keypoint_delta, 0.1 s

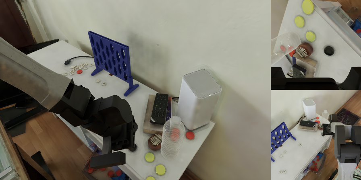R -42 482 320, 45 88 16, -89 45 5, 46. Camera 585, -3 69 72, 100 5 0

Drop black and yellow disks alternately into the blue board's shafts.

R526509464481515502486497523
